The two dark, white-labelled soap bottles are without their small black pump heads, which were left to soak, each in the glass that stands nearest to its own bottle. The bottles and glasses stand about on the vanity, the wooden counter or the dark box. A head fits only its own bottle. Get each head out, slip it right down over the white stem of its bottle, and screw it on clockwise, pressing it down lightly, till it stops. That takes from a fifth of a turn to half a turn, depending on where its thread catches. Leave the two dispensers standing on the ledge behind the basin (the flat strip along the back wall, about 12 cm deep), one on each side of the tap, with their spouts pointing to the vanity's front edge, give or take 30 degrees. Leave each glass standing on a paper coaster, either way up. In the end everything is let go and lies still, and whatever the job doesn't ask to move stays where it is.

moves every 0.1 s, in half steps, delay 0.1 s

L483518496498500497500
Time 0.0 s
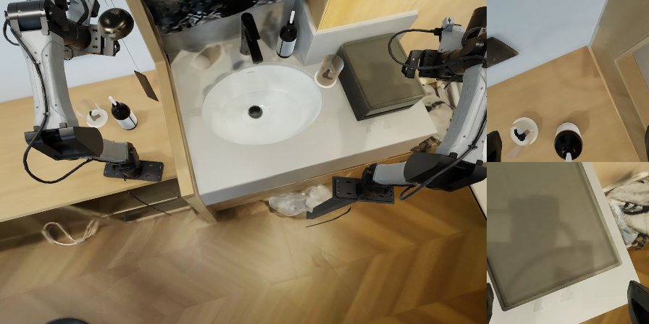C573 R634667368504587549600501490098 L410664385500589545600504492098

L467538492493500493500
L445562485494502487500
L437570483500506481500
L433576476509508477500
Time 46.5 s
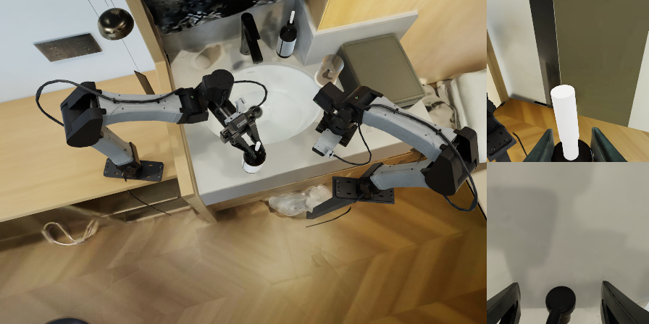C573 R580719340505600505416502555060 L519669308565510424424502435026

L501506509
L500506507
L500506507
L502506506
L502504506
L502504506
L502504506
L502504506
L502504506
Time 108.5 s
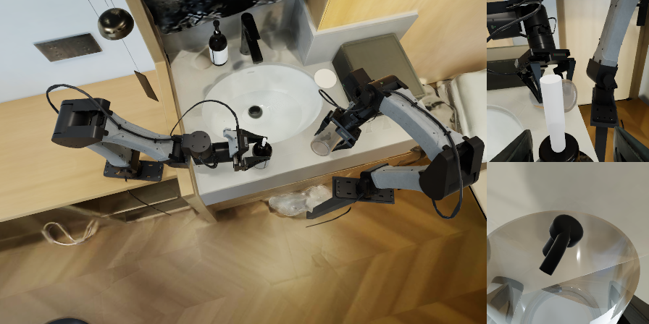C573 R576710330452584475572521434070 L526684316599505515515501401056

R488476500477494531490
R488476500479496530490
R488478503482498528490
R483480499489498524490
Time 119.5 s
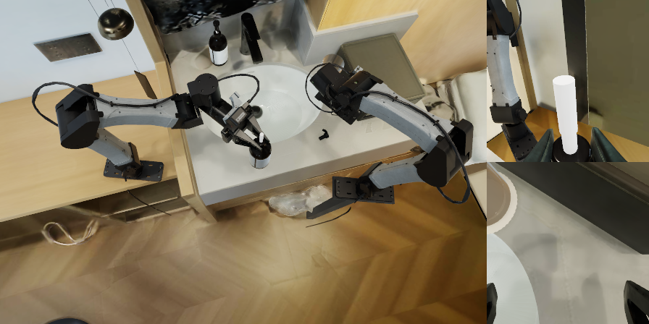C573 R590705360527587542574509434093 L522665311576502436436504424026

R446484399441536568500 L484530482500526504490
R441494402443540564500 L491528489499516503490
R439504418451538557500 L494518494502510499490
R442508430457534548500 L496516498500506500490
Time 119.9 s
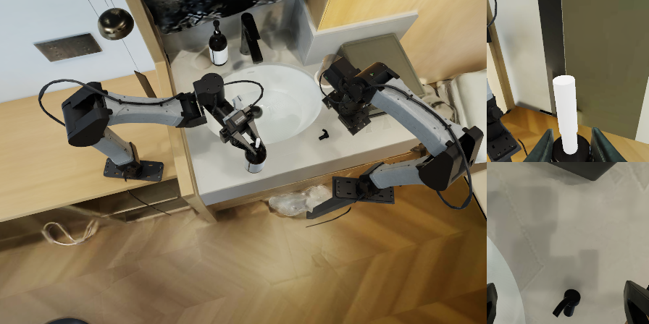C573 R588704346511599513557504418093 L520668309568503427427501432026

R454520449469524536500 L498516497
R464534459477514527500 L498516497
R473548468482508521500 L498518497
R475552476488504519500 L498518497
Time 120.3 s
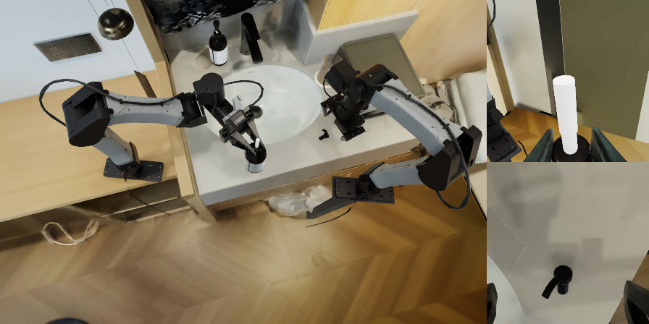C573 R584707341501600501547500412093 L519668309568503426426502432026

R478552476489502516474 L498518497
R481548477491500515474 L498518497
R482534478491500515486 L498518497
R482522478490500514500 L498516497
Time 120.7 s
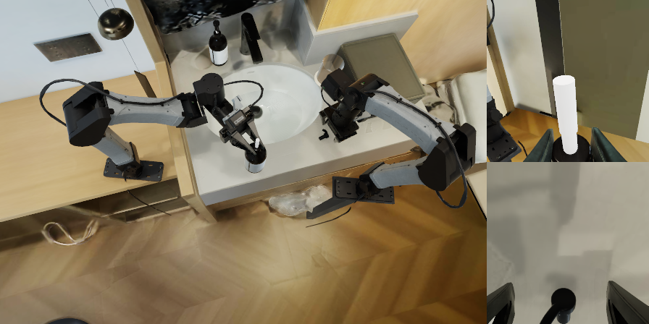C573 R584717340500600500545500411068 L519669309567503426426502433026

R480510480491500515500 L499510498
R481504481491500515500
R481502481491498515500
R479502482491498515500
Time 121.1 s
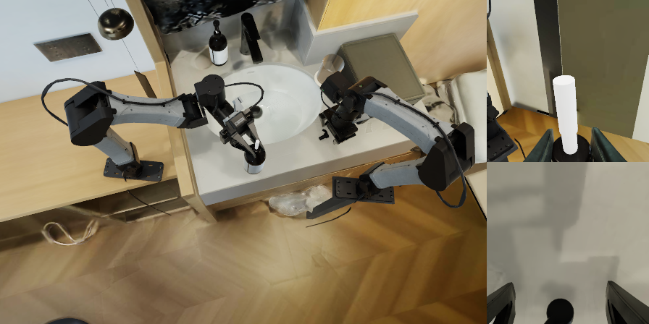C573 R584719340500600499545500411067 L519670309567503425425501433026

R478502481491498515500
R479502482491498515500
R479500482492498514500
R479502482492498514500
R479502482492498514500
R479502482492498514500
R481500481492498514500
R481500481492498514500
R482498483491498513500
R482498486493498511500
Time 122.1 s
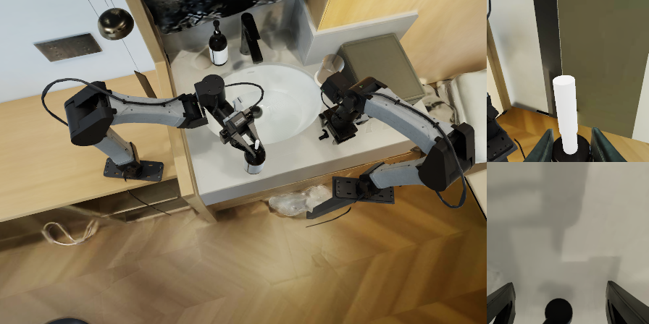C573 R584719339498600499545499410067 L519670309566503425425501434026

R482498486493498511500
R484498486493498511500
R484498486493498511500
R484498486493498511500
R484498486493498511500
R484498486493498511500
R485498488495498510500
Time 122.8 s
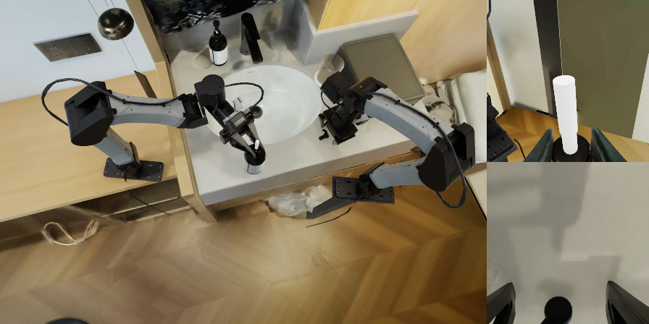C573 R583719339497600498545499410067 L519670309566503425425501434026

R490500492497498507500
R494500494
R496500498
hold
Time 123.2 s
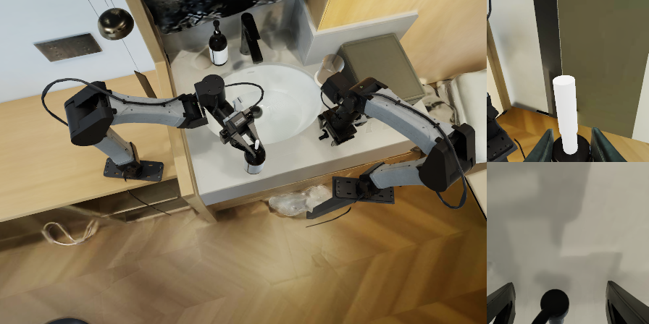C573 R582719338494600496545499410067 L519670309566503425425501434026

hold
R497500499501498502460
R497500499501500502460
R499500498500500500460
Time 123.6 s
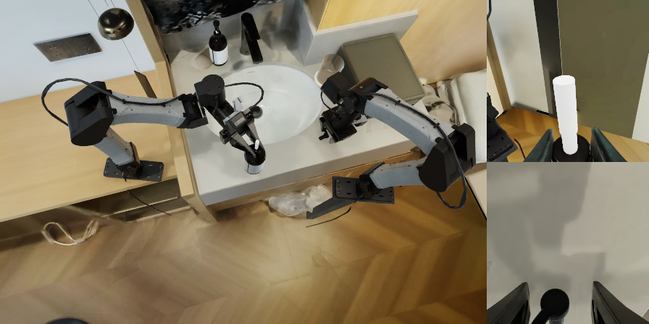C573 R582719338494600496545499410047 L519670309566503425425501434026

R499500498500498500472
R499500498500498500482
R497500499500500500482
R499500498500500500482
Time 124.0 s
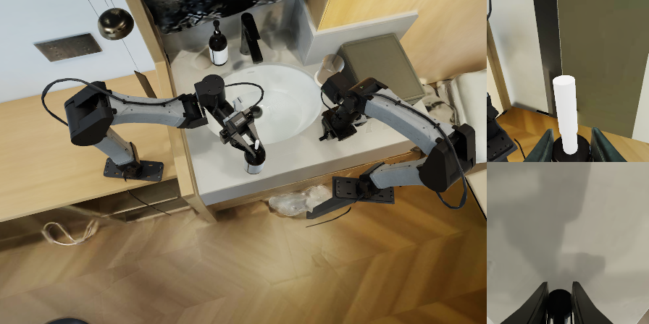C573 R582719338494600496545499410018 L519670309566503425425501434026

R497484499501498502490
R494468499
R477446501505482511490
R458424505509470522490
R432414505518448536490
R417414496521432544490
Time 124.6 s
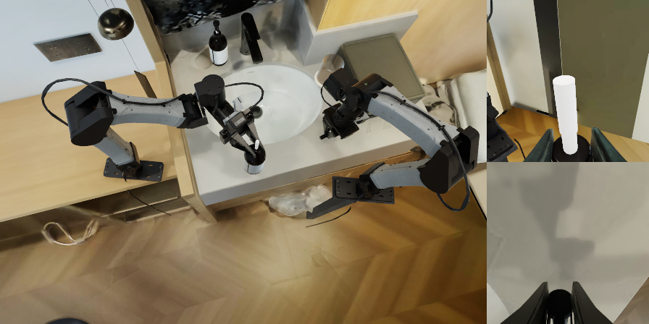C573 R580713338489599497550502414018 L519670309566503425425501434026

R408414489525420548490
R406414486529414550490
R405410484536412553490
R406404481540412553490
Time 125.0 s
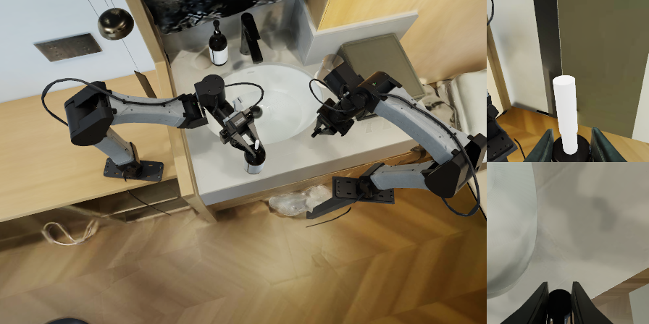C573 R568703337468595500575525438018 L519670309566503425425501434026

R410402477545412552490
R411400476547412553490
R415402471551414551490
R418400467553414550490
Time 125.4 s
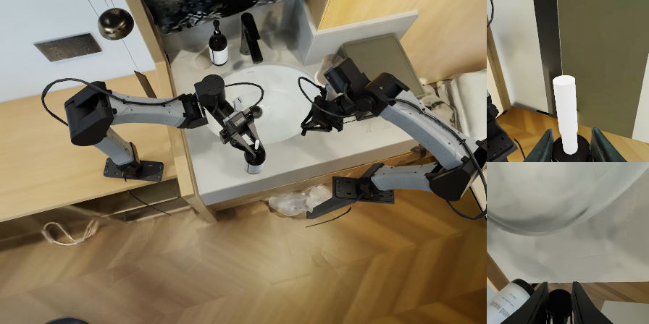C573 R555692336445583500582554480018 L519670309566503425425501434026

R423398464555418550490
R427396463559420553490
R432394460564422552490
R436390458565424551490
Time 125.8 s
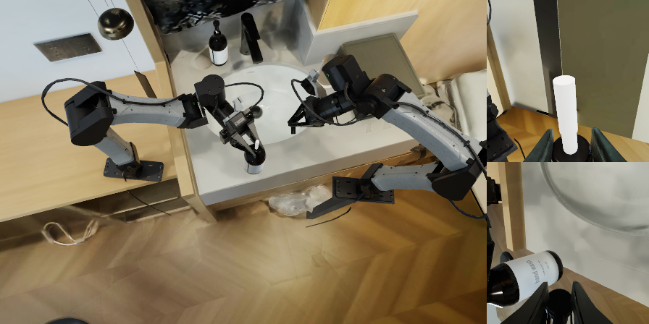C573 R543681334427568495565571527018 L519670309566503425425501434026

R440386457569428553490
R444386460572430554490
R447392458572434554490
R450394454574436553490
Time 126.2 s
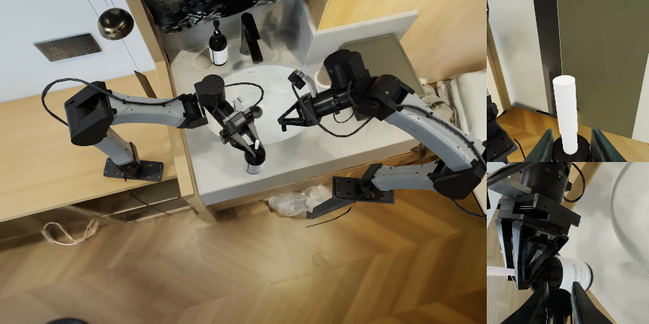C573 R534669331416553489535569563018 L519670309566503425425501434026

R449402449574438553490
R447410446572438551490
R447424441570440551490
R449434438568440552490
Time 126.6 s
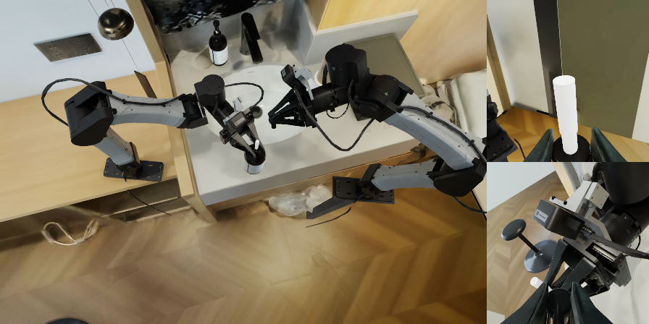C573 R525654326408534479496544589018 L519670309566503425425501434026

R459458443555450543490
R468476449544460536490
R482500464528472522490
R490528473515482509490
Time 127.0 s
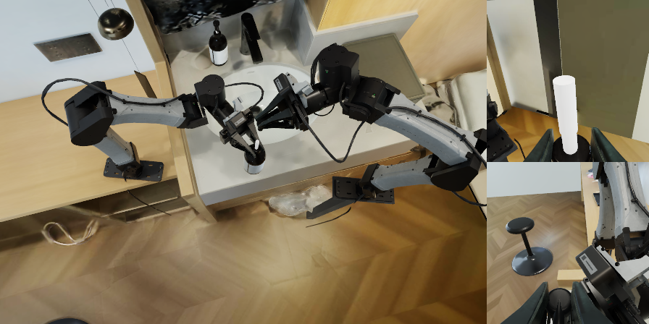C573 R516645318409520464464508593018 L519670309566503425425501434026

R494538483506488501490
R495526484503492501490
R498510485501492502490
R499504487501492502490
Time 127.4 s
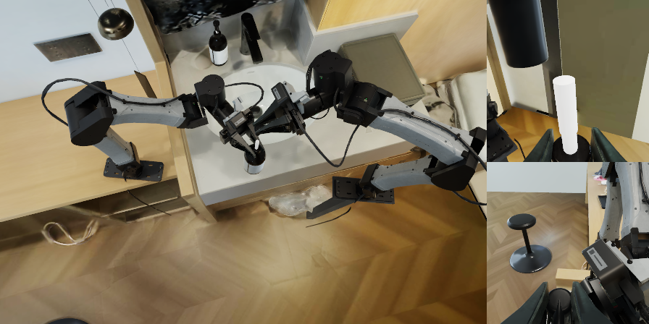C573 R515650317410520461461504592018 L519670309566503425425501434026

R499500487501494502490
R499500487501494502490
R497500488
R497500488
R499500487
R499500487
R498500489
R498500489
R499500487
R499498487501494502490
R500498488
R498498489
R499498487
R499498487
R499498487
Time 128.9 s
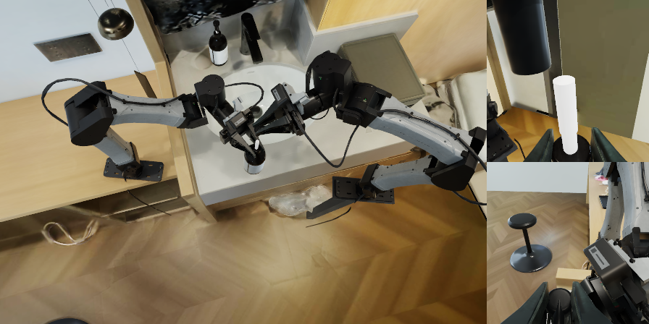C573 R515650317410520460460503592018 L519670309566503425425501434026

R498498489
R498500489
R499500491
R499500491
R499500491
R499500491
R499500491
R498500494
R498500497
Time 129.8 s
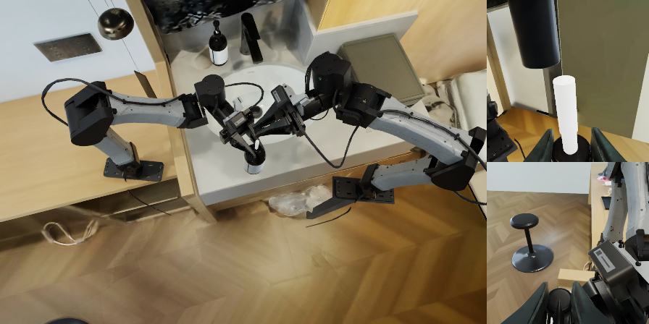C573 R515650316411519459459503591018 L519670309566503425425501434026

hold
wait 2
R498502494496500493508
R497504488493500488500
R496504490494500490500
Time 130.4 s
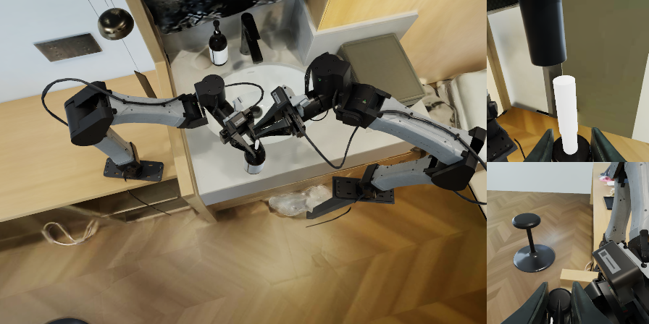C573 R515651314412520457457505590018 L519670309566503425425501434026

R494494499
R494496506
R496502505
R496510505
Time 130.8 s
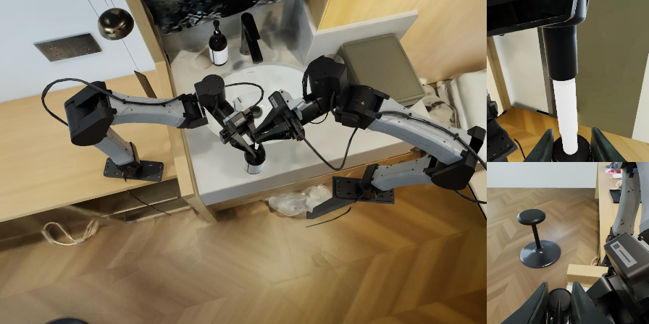C573 R515653313413522456456507590018 L519670309566503425425501434026

R496518505
R499524506497504495500
R500524504498504497500
R500520504
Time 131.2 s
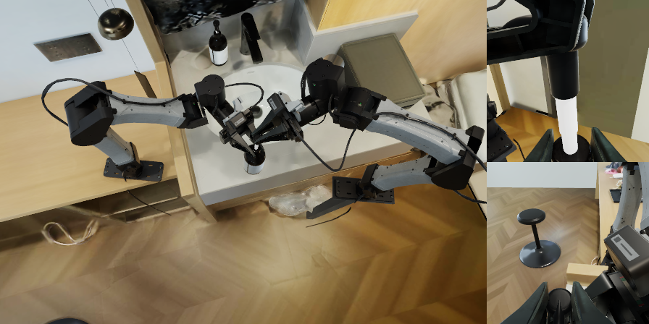C573 R515655313413522456456507590019 L519670309566503425425501434026

R500518504
R500512507
R500512507499502498500
R500512507499496498500
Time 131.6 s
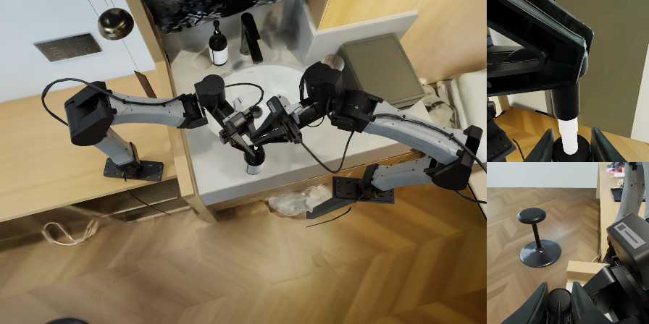C573 R515657313413522455456507589019 L519670309566503425425501434026

R500514507499488498500
R500516504499478498500
R501514502498472497500
R501500502500470500500
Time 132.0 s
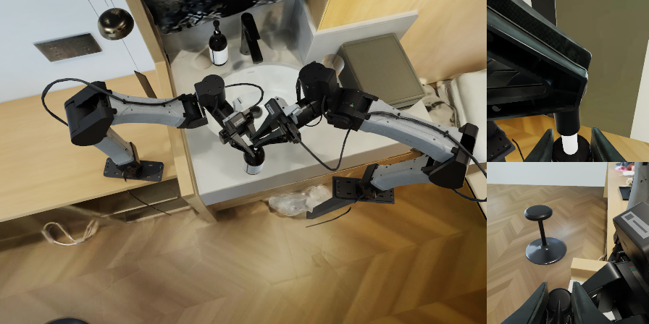C573 R515660313417522449449507586019 L519671309565503424424501435026

R500500500499468503500 L501496502
R500502500500468504500 L501496502
R502502499502468506500 L501496502
R502502499502478506500 L501496502
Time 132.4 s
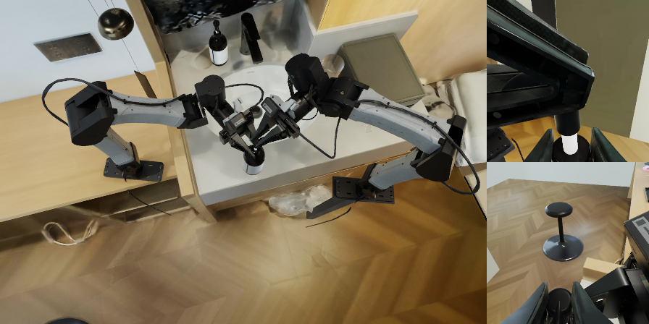C573 R515660312426523437437508577019 L519671309565503424424500434026

R501500502502486506500 L500494500
R500500504 L500494500
R499500506 L500494500
R498500504 L500494500
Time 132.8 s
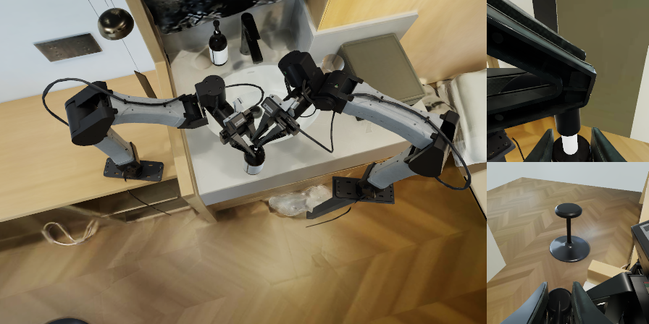C573 R515661312430521432431505573019 L519671309566503425425500434026

R499500506 L500494500
R499500506 L498494501
R497500507 L500494500
R499500506 L499494498
R499500506 L500494500
R499500506 L498494501
R497500507 L498494501
R497500507 L500494500
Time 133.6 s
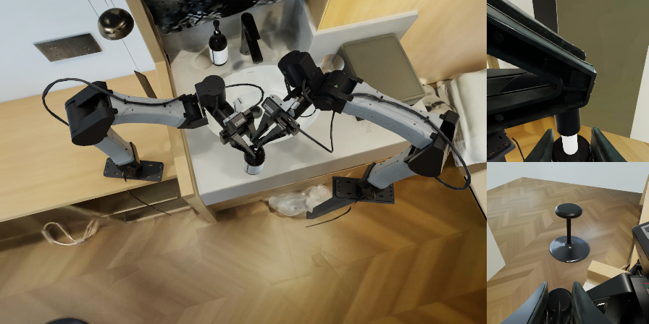C573 R515661312430521432431504572019 L519671309566503425425500434026

R498500504 L497494499
R498500504 L498494501
R499500506 L498494501
R499500506 L499494498
R498500504 L499494498
R498500504 L498494501
R499500506 L498494501
R499502506 L499494498
R498500504 L499494498
R498500504 L498494501
R499500506 L498494501
R498500504 L500494500
R497508507497502495490 L497486499502502496490
R495514508496502490490 L497480499505502492490
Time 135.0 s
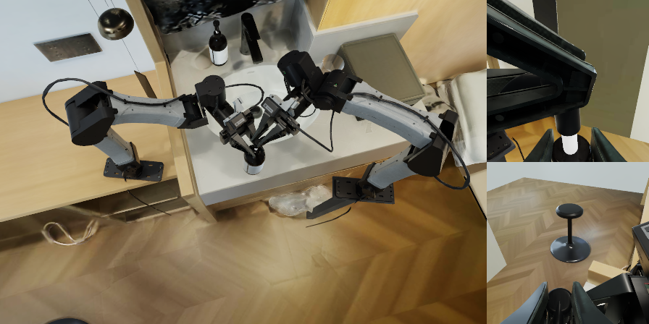C573 R515661312430521431431504572019 L519671309566503425425500434026

R496522509495502489490 L497472499505502490490
R495526510497502488490 L496464498507502484490
R495526510497508488490 L497464499507498484490
R495526510497512488490 L497464499505494485490
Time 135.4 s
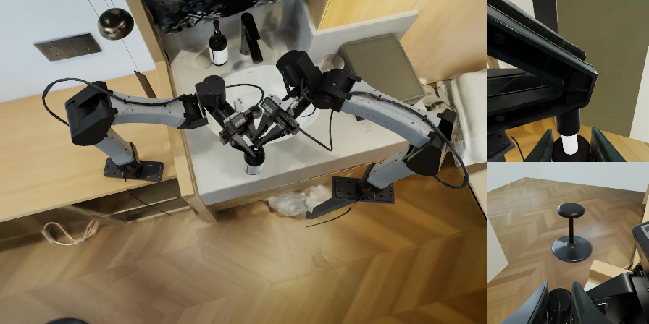C573 R515661312431521431430505571018 L519671309566504425425500434026

R495530510495524484490 L497464499506484487490
R496532509494534483490 L498464501504474488490
R498530508492542479490 L502456506505464485490
R498530508490546476490 L502454506505462482490
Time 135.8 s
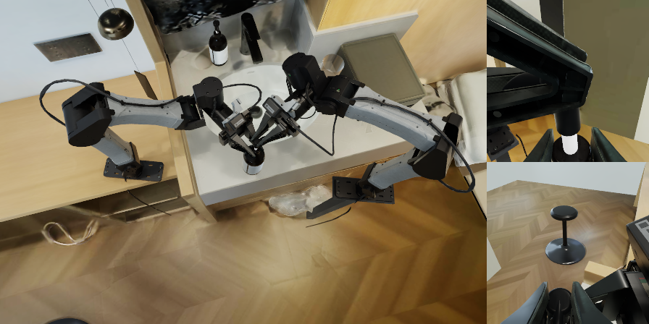C573 R515661312426520436435504576018 L519672309571504429429499429026

R496534509490546476490 L500452507505462482490
R496536512488548477490 L498452508504462483490
R496538512489548479490 L498450508504462483490
R496540512489548479490 L496448509504460483490
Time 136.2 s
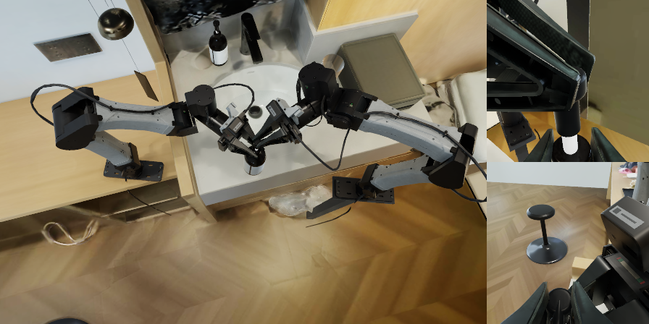C573 R516661312416522451451505587018 L520671309582504442442500418026

R497542514489548479490 L496446512504460483490
R496542517490548480490 L495444515504460483490
R497544518490548480490 L496442517503460482490
R497548518490548480490 L496442517501458483490
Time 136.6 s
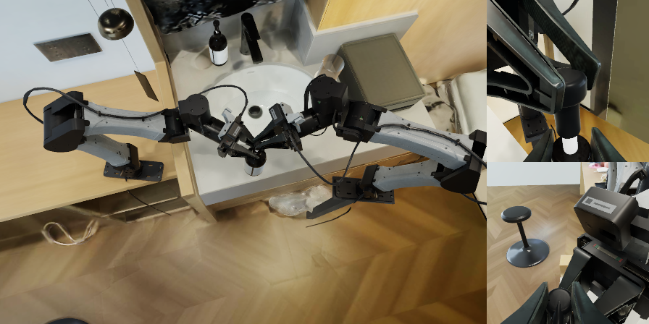C573 R516661312409524466466506594018 L520671308589505455455501411026

R498550520490548480490 L495444518501458483490
R498552523493550481490 L494442520499456484490
R497554525493552481490 L493442526499456484490
R498556527493552481490 L494442528498454482490
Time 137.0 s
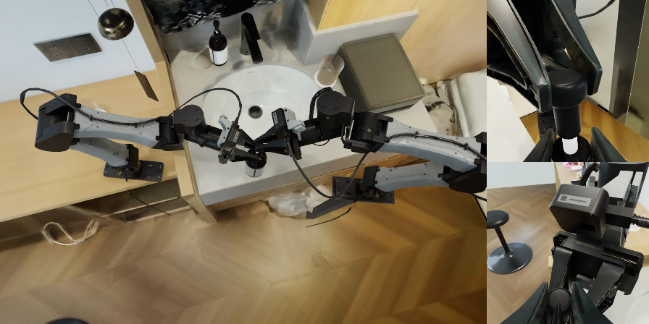C573 R516660311405525484485506599018 L521671307596505472472501404026

R499558529493554481490 L492444529497454483490
R499558529493554481490 L493444530497454483490
R499556532494554483490 L492444533495452484490
R500556533495554482490 L492446533495452484490
